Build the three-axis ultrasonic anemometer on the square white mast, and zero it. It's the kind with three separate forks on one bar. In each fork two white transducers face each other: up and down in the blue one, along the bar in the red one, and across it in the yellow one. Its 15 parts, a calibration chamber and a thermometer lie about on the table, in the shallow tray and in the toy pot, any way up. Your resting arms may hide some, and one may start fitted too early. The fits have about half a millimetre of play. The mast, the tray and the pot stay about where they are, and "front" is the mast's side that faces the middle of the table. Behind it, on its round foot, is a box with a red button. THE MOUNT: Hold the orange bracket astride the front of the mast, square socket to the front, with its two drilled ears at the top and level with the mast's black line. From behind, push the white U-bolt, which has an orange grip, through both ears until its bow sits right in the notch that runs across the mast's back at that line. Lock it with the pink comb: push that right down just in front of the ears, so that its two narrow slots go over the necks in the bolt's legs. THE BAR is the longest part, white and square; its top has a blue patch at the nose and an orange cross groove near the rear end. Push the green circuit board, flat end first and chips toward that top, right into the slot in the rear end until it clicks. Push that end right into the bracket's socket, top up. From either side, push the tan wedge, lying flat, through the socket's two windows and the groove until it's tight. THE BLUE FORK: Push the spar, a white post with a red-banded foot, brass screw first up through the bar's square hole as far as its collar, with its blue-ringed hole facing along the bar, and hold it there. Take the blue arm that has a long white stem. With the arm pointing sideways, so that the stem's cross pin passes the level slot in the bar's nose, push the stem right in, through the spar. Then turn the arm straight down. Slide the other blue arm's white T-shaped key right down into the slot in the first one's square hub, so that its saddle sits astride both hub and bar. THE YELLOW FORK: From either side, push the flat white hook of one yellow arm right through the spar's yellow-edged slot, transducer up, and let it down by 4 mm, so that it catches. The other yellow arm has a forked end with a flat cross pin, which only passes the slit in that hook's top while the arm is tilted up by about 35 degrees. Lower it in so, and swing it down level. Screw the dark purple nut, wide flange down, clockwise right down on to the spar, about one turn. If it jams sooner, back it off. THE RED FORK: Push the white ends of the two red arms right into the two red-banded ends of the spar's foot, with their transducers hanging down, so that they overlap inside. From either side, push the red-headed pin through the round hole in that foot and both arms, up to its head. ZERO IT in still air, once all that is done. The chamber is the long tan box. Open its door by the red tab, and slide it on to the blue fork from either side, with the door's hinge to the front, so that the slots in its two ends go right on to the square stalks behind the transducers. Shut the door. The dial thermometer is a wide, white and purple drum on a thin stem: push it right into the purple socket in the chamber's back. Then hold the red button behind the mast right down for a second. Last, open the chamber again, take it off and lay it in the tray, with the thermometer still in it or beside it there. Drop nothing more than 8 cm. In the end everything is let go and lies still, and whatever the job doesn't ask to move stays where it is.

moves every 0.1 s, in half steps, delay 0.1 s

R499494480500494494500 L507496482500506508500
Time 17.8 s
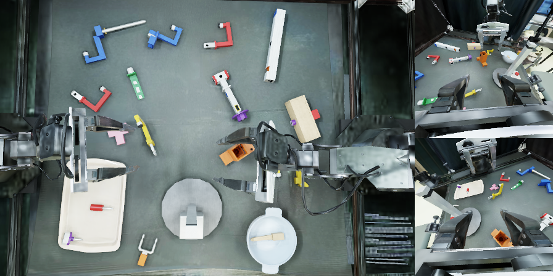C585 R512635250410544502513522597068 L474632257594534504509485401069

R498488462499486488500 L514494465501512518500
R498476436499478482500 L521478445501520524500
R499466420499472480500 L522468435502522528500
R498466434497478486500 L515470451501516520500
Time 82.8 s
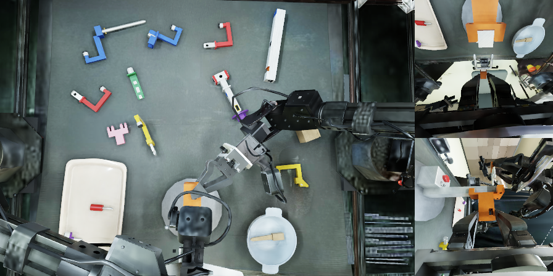C585 R500627234429500430500400500036 L498621197498597476600501495015

R505498476
R505502476502494500490
R505504478500494500490
R505502476500494500490
R505502476
R505502476500494500490
R505502476500494500490
R505504476500494500490
R505504476502494500490
R505502476500494500490
R505502476500494500490
R505504476500494500490
R505502476500494500490
R505502476500494500490
R505504476500494500490 L502496508502498502490
R505502476500494500490 L505488514506496502490
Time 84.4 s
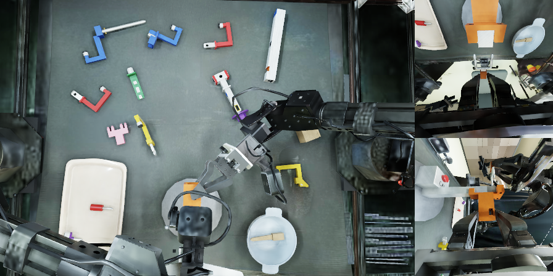C585 R500627234428500430500400500036 L498621197497597476600502495015

R505504476500494500490 L507488518506496500490
R505504476500494500490 L509500519
R505504476500494500490 L509506519
R505502476500494500490 L509504519
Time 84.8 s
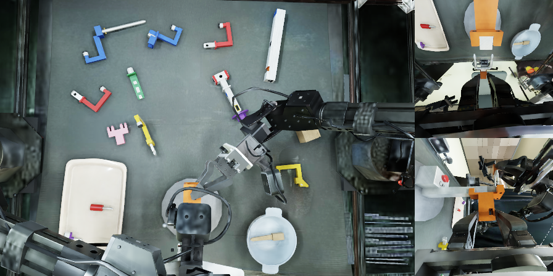C585 R500627234428500430500400500036 L499619200498598478600502497015

R507502476500494500490 L505504518
R505502476500494500490 L505504510
R505502476500494500490 L502504506
R505504476502494500490
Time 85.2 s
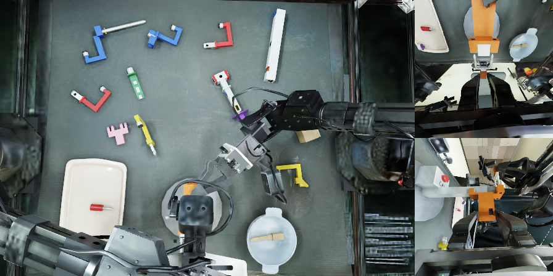C585 R500627234428500430500400500036 L500619202498598478600502498015

R505502476500494500490
R505502476500494500490
R505502476500494500490
R505504476500494500490
R505502476500494500490
R505502478
R505504478500494500490
R505504476500494500490
R507504476500494498490
R505504476500494500490
R505504478
R505502478
R507504476500494500490
R505504478
R505506478500494500490
R505508476498494500490
R505508478500494500490
R505510478504494500490
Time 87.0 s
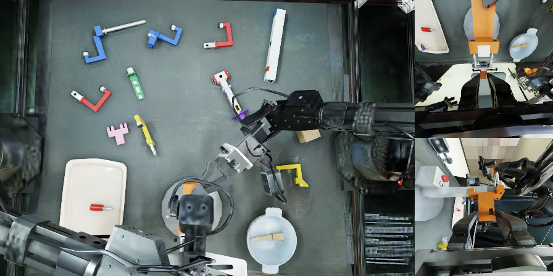C585 R500627234428499430501400500036 L499619202498598479600502497015

R505510476502494498490
R505510478498494498490
R505508478
R505508478502494500490
R505508478
R505510476
R505508476500494498490
R505510478
R505510478
R505510476
R505508478
R505508478
R505508478
R505510478
R505508478
R505508478
R505508478
R505508480
R505508480
R503508482
R505508480
R505508480
R505508480
R505508480
R505510480
R505510480498494500490
R505510480502494500490
R505510482506496498490
R505512480504494498490
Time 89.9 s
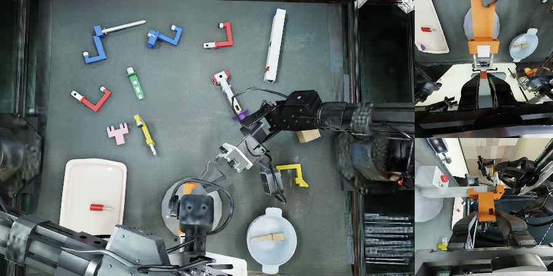C585 R500627234428498430501400501036 L499620202498598479600502497015

R505512480500494498490
R505512480
R505510480502494498490
R505512480504494498490
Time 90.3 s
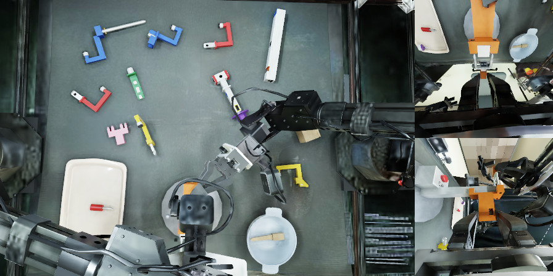C585 R500627234428498430501400501036 L499620202498598479600502497015

R507514480504494498490
R507510480504494498490
R505510480504494498490
R505512480504494498490
R507510480504494498490
R507510480504494498490
R507510480502494498490
R505510480502494498490
R505510480502494498490
R505510480502494498490
R507510480502494498490
R505510480502494498490
R505508480502494498490
R505510480
R505514480500494498490
R507512480502494498490
R505512482506494498490
R507512480504494498490
R505514480502494498490
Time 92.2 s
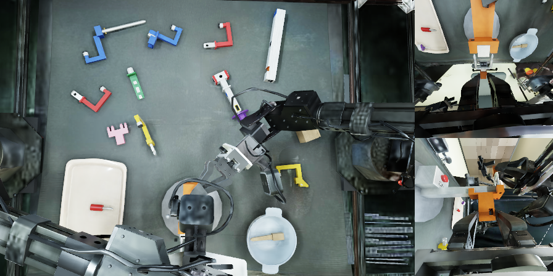C585 R500627234428498430501400501036 L500620202498598479600502497015

R505510480
R505510480502496498490
R507510480502494498490
R507510480502494498490
R505512480502494498490
R507510480502494498490
R507512480502494498490
R505512482
R507510480502494498490
R507510480502494498490
R507510480502494498490
R505512480502494496490
R505512480502494496490
R507510480502494498490
R507512480502494498490
R507510480502494498490
R505512480502494498490
R505512480502494498490
R507510480502494498490
R507510480502494498490
R505512480
R505512480500494498490
R507512480502494498490
R507512482506494496490
R505512480504494498490
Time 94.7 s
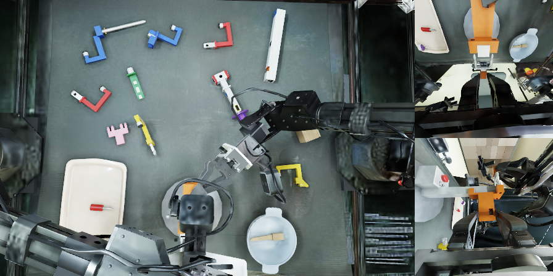C585 R500627234428498430502400501036 L500620202498598479600502497015

R507512478500494498490
R505512480
R507510480502494498490
R507510480504494498490
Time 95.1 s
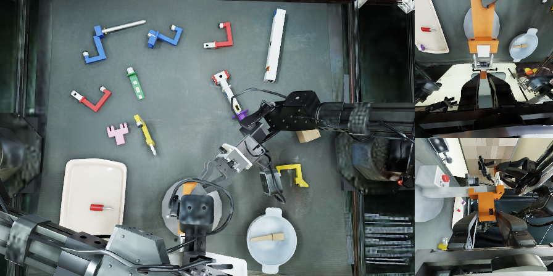C585 R500628233428498430502400501036 L500620202498598479600502497015

R507510480502494498490
R507510480502494498490
R505510480502496498490
R505510480502496498490
R507510480502494498490
R507510482502496496490
R507510480502494498490
R507510480502494498490
R507510480502494496490
R507510480504494498490
R507510480502494498490
R507510480502494496490
R507510480502494496490
R507510480502494498490
R505510482502496498490
R507510480502494496490
R507506480502494496490
R505502482502496496490
R507502480502494498490
R507502482
R507502482
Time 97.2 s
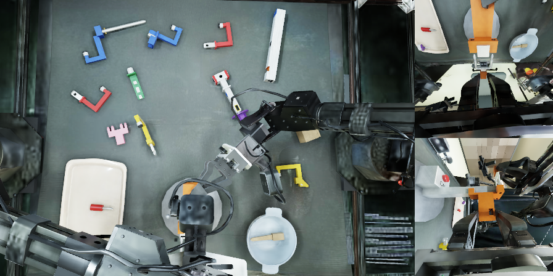C585 R499628233428499430501400501036 L500620202498598479600502497015

R507500482
R507502482
R507502482
R507504482502494498490
R507502482
R507502480
R507502482
R507502480502494498490
R507502480502494498490
R507500482
R507502478502494498490 L500500502500498498490
R508502473502494500490 L498500500498500496490
R509502475502494500490
R508500473502492500490 L498488502
R507500476502492500490 L498486504
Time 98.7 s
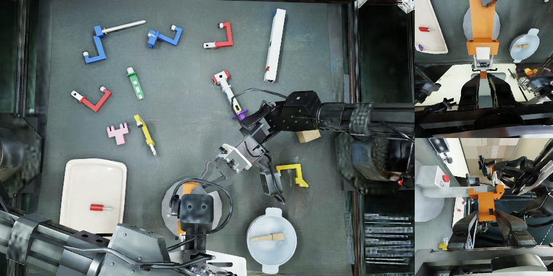C585 R499628233428499430501400501036 L500622202498598478600502498015

R509502475502494500490 L498486506
R509502475502494500490 L498486508
R507502476502492500490 L499484510
R507500476502492500490 L497486510
R508504473502492498490 L496486508
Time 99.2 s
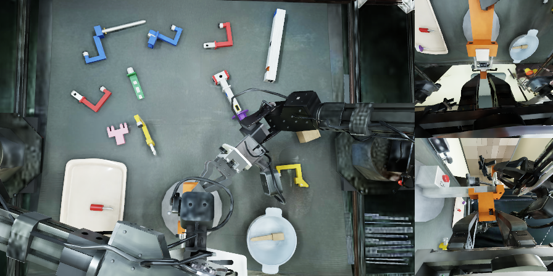C585 R499628233428499430501400501036 L500622203498598478600502498015

R508502473502494500490 L496486508
R509502475502492500490 L497486510
R508504473502492498490 L497486512
R509502475502494498490 L499486512
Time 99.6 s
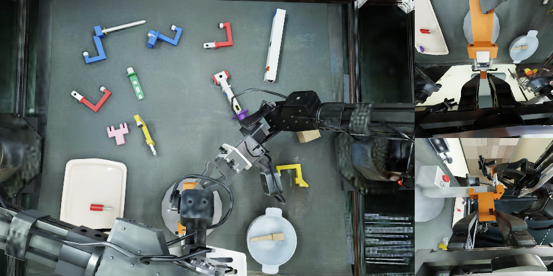C585 R499628233428499430501400501036 L500621204498598478600502497015

R509502475502492500490 L499488512
R509502475502492500490 L499486514
R509502475502492500490 L501488514
R508502473502492500490 L503488516502496498490
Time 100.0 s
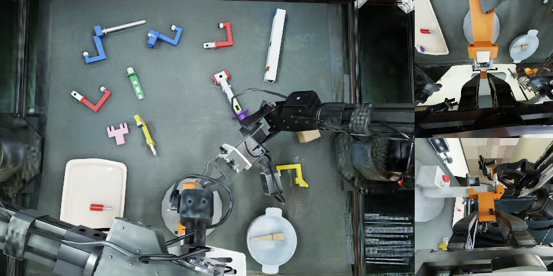C585 R499628233428499430501400501036 L500621204498597478600501497015

R509502475502494500490 L501488516
R509502475502492500490 L501488516
R509502475502492500490 L503488516
R509502475502492500490 L501486516
R509502475502492500490 L503488516
R509502475502492500490 L501486516
R509502475502494498490 L503488516
R509502475502492500490 L503488516
R508502473502492500490 L503488516
R509500475502492500490 L501488516
R509502475502492500490 L503488516
R509502475502494500490 L503488516
R509502475502494500490 L503488516
R509502475502492500490 L503490510
R508502473502492500490 L502492506502498498490
R509502475502492500490 L500494500
R509502475502494500490 L500496496500500500490
R509502475502492500490 L500498492
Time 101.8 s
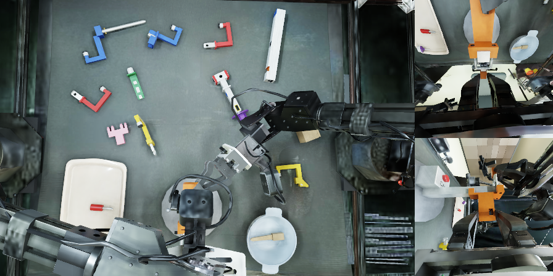C585 R499628233428499430501400501036 L499621204498598478600502497015

R509502475502492498490 L499498486
R509502475502494500490 L501500488
R509502475502494500490 L499500490
R507502476502492500490 L499502490
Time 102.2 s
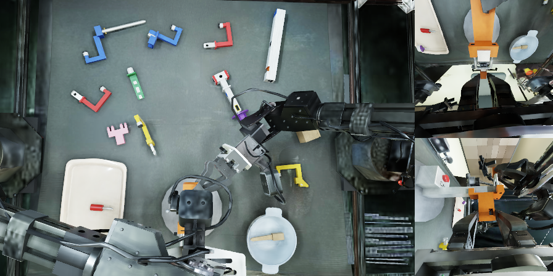C585 R499628233428499430501400501036 L499621203498598478600502498015

R509500475502492500490 L499502490
R509502475502494500490 L499502490
R509502475502492500490 L499502490
R507502476502492498490 L500500492
R508504473502492498490 L497500490
R509502475502492500490 L500502492
R508502473502492500490 L500502492
R509502475502492500490 L500502492
R508502473502492500490 L499502490
R509502475502492500490 L500502492
R508502473502492500490 L500500492
R509502475502492500490 L500502494
R509502475502492500490 L500502494
R509502475502494500490 L500500494
R509502475502494500490 L500502494
R508502473502492500490 L498502492
R509500475502492500490 L500500494
R508502473502492500490 L500500494
R507502476502494500490 L500502494
R509502475502492500490 L500502494
R508502473502492500490 L500498498
R509502475502494500490 L500494502
R509502475502492500490 L500492502
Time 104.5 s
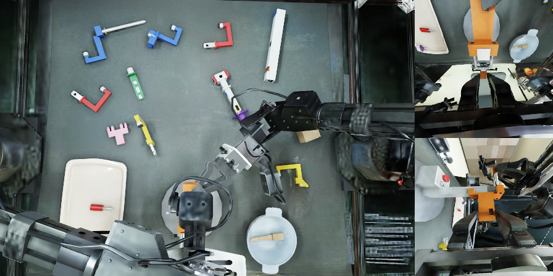C585 R499628233428499430501400501036 L499621203498598478600502497015

R507502476502492500490 L500490502500500496490
R509502475502494500490 L500494500
R509502475502494500490 L498494500
R509500475502492500490 L498492502
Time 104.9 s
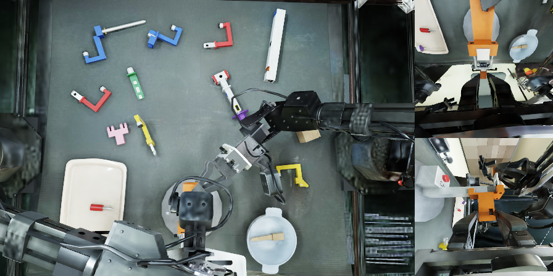C585 R499628233428499430501400501036 L500621203498598478600501498015

R508502473502492500490 L496490500
R509502475502492500490 L498492500
R509502475502494500490 L498492500
R509502475502492500490 L498492500
R507502476502492498490 L496494500
R509502475502492498490 L498492500
R509502475502494500490 L498492500
R509502475502492500490 L496492500
R508502473502492500490 L496492500
R509502475502494500490 L498492500
R509502475502492500490 L498492500
R508502473502492500490 L498492500
R509502475502492500490 L496492500
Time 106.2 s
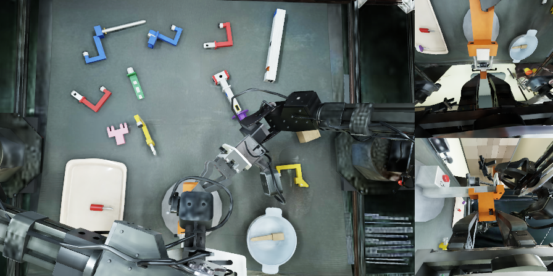C585 R499628233428499430501400501036 L500621203499598478600501498015

R508502473502492500490 L496492500
R509502475502494500490 L496492500
R507502476502494500490 L498492500
R509502475502492498490 L498492500
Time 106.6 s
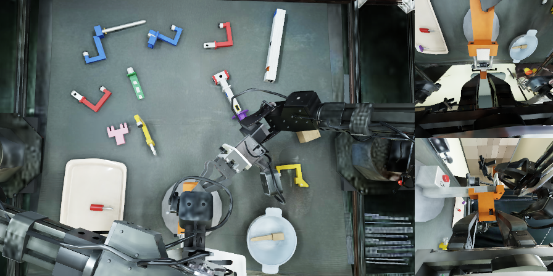C585 R499628233428499430501400501036 L500621203499598478600501498015

R508502473502492500490 L498492500
R509502475502492500490 L498492500
R508502473502492500490 L498492500
R509502475502494500490 L498494500
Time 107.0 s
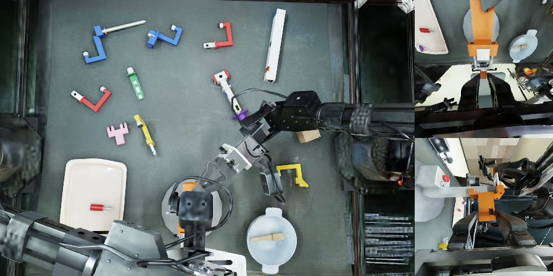C585 R499628233428499430501400501036 L500621203499598478600501498015

R508502473502492500490 L498494500
R509500475502492500490 L498494500
R507502476502494500490
R509502475502494500490 L498496500
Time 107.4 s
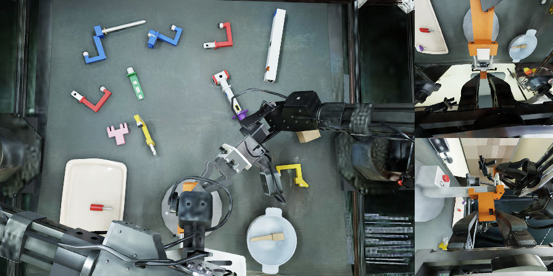C585 R499628233428499430501400501036 L500620203499598478600501498015

R509500475502492500490 L498496500
R509500475502492500490
R509502475502494500490
R509502475502492500490
R509502475502492500490 L498498502
R509502475502494500490 L498502504502500504490
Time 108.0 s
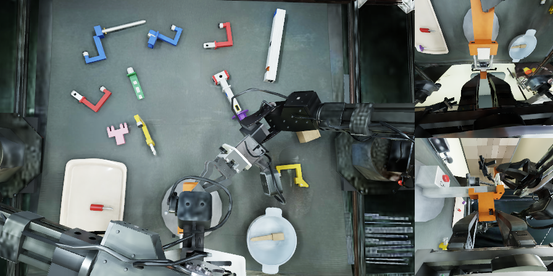C585 R499628233428499430501400501036 L499620203499598478600500498015

R509502475502492500490 L500500506
R509500475502492500490 L502500508
R509502475502494498490 L506504508
R509502475502492500490 L506506508
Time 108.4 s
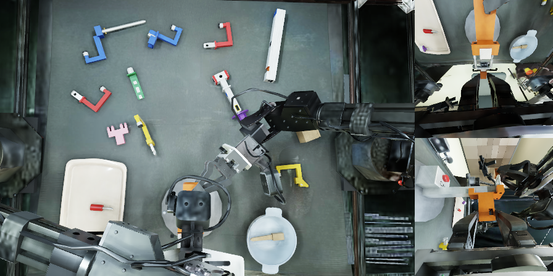C585 R499628233428499430501400501036 L499619204498598479600501497015

R508502473502492500490 L507504510
R509502475502494500490 L507506510
R508502473502492498490 L507506514
R509502475502492500490 L507508516
R509502475502494500490 L509506516
R508502473502492500490 L507506516
R508502473502492498490 L507508514
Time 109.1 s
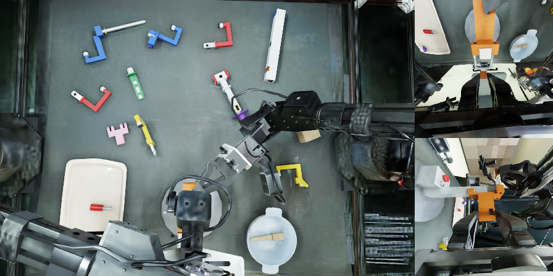C585 R499628233428499430501400501036 L498619204498598479600501496015

R508502473502492500490 L507506514
R509502475502492500490 L507506514
R509502475502492500490 L509506516
R509502475502492500490 L507506514
R509502475502492500490 L507506514
R509502475502492500490 L509506516
R509502475502492500490 L507504514
R509502475502492500490 L507506514
R509502475502492500490 L507508514
R509502475502494500490 L509506516
R509502475502492500490 L507506514
R509502475502492500490 L509508512502498498490
R509502475502492500490 L513508511
R509502475502492500490 L509508512
R509502475502492500490 L505508510
R509502475502492500490 L502504508
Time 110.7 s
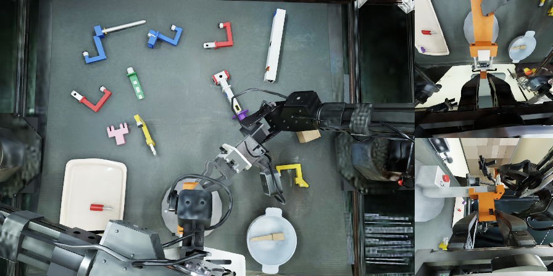C585 R499628233428499430501400501036 L499620204499598479600500497015

R507500476502492500490 L504502508
R509502475502492500490 L504498508
R509502475502492500490 L506498508500498498490
R507500476502492500490 L510496507
R509502475502492498490 L512498505
R509502475502492500490 L510500505
R509502475502492500490 L510504505
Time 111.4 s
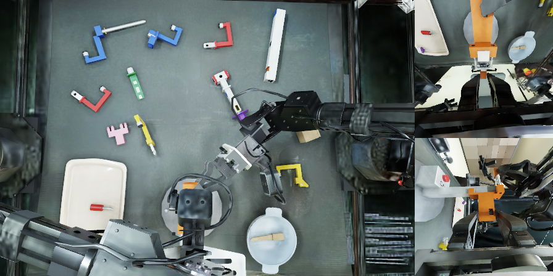C585 R499628233428499430501400501036 L500620204500598479600500497015

R509502475502494500490 L506508506
R509502475502492500490 L504508506500498502490
R509502475502492500490 L504506506
R509502475502492500490 L504500506
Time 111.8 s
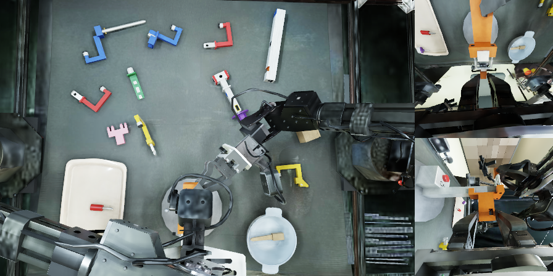C585 R499628233428499430501400501036 L500620204500598479600500497015

R507502476502492500490 L506502506
R509500475502492500490 L506502506
R507502476502492500490 L506504506
R507502476502492500490 L506504506
R507502476502492500490 L508504504
R509502475502492500490 L508502506
R509502475502492500490 L506504506
R507500476502492500490 L506504506
R507502476502492500490 L508502504
R509502475502492500490 L508504504
R509502475502492500490 L506504506
R509502475502492500490 L508504504
R509502475502492500490 L508506506
R509502475502492500490 L508504506
R509502475502492500490 L508504508
R509502475502492500490 L509506512
R509502475502492498490 L507506516
R509502475502492500490 L505506518502496502490
R509502475502492500490 L503504522
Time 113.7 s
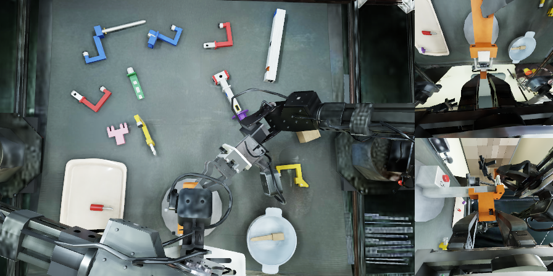C585 R499628233428499430501400501036 L499620205499598479600500497015

R509502475502492500490 L501500518
R507502476502492500490 L505496514502498498490
R509502475502492500490 L507496512
R509500475502494500490 L508496506500500496490
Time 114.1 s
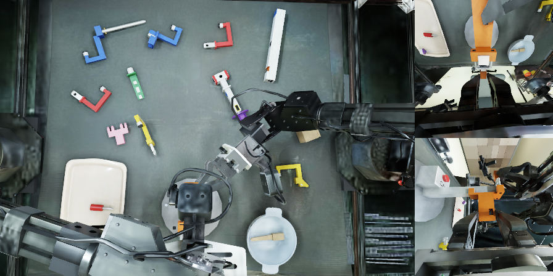C585 R499628233428499430501400501036 L500620207499598481600501498015

R509502475502492500490 L510498507
R509502475502492500490 L510500507
R507502476502492500490 L508504508
R507502476502492500490 L506502508500498500490
R507502476500494498490 L502504508
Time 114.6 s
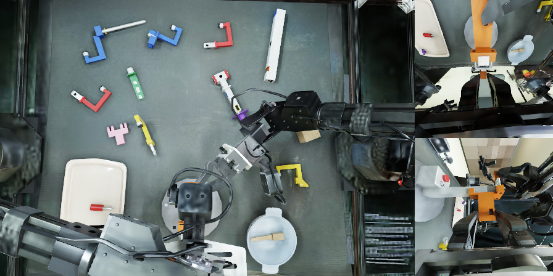C585 R500628233428499430501400500036 L500620207499598480600500498015

R507502476500492498490 L504504508
R509502475502492498490 L504500508
R509502475502492498490 L504500506
R509502475502494500490 L504500508
R509502475502492500490 L506500506
R509502475502492500490 L506500506
R509502475502492500490 L506500506
R509502475502494500490 L506500506
R509502475502492500490 L506500506
R507504476502492498490 L506500506
R509502475502492498490 L504502506
R509504475502492498490 L506504506
R509504475502492498490 L504502506
R509504475502492498490 L506504506
R509504475502492498490 L506502506
R507504476502492500490 L502502506500502498490
R509504475502492498490 L500502506498504500490
R509504475502492498490 L498500506494506500490
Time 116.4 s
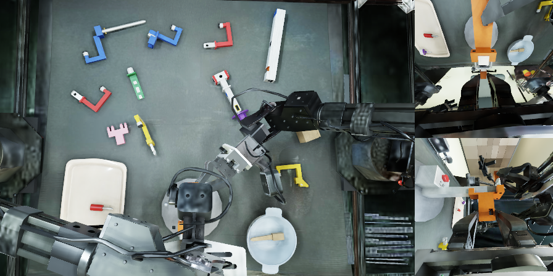C585 R499627233428499430501400501036 L500620207499598480600500498015

R509506475502492498490 L496498506490506501490
R509504475502494498490 L498498508490500501490
R509506475502492498490 L503500510494492500490
R508506473502492498490 L503502512500490500490
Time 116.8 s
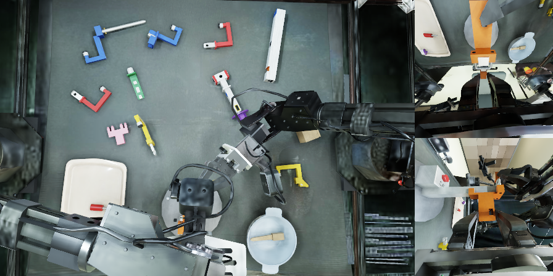C585 R499627233428499430501400500036 L499619208499597476600500496015

R509504475502492498490 L503504512504490500490
R509504475502492498490 L501506512508496500490
R509506475502492498490 L499506512510502499490
R507504476502492500490 L496504508508506500490
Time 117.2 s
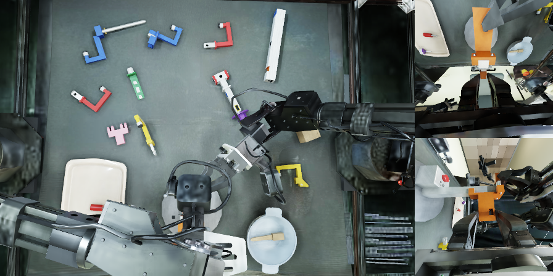C585 R499627233428499430501400500036 L500619209500598478600500500015

R509504475502492498490 L496504504504510500490
R509504475502492498490 L498502504498510500490
R509504475502492498490 L500500508496506500490
R509504475502492500490 L502500506492500500490
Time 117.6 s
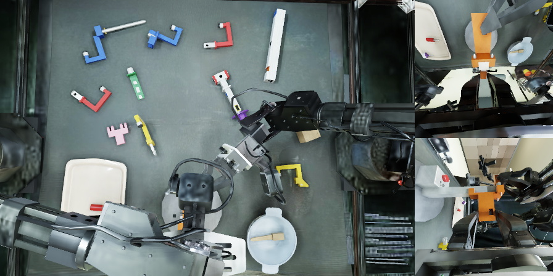C585 R499627233428499430501400500036 L499619210499598480600500495015

R509504475502492500490 L502500506492496500490
R509504475502492498490 L502502506498494500490
R508504473502492498490 L502504506504496500490
R509504475502492498490 L502504506506496500490
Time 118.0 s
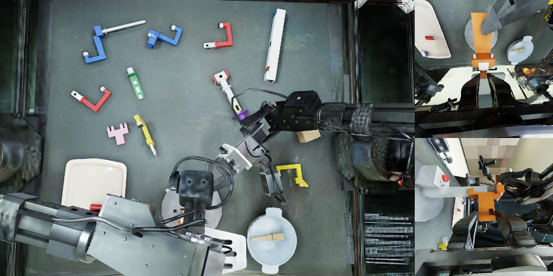C585 R499627233428499430501400500036 L500619211499597477600500496015

R507504476500492498490 L502504502
R509504475502492500490
R509504475502494500490
R509504475502494498490
